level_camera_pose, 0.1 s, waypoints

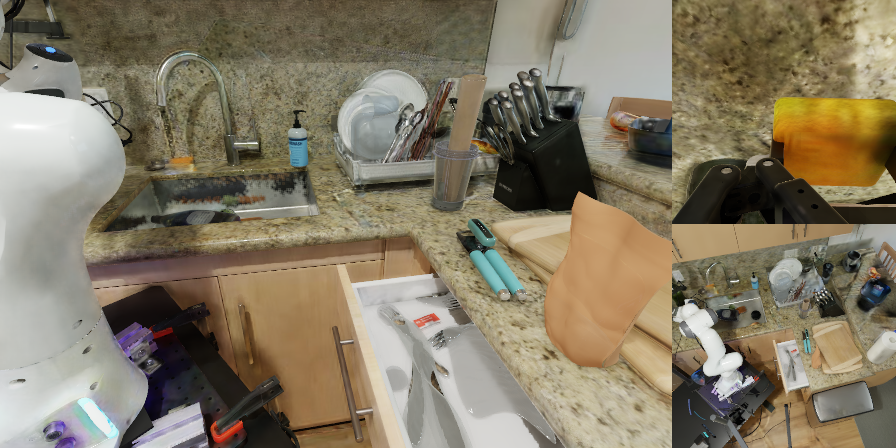R -696 289 811, -44 85 28, -55 -1 -83, 67. Camera 515, 0 46 89, 100 1 0
R326572453456585528445499417067

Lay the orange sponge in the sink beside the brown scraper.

R327571452456585529446500416027
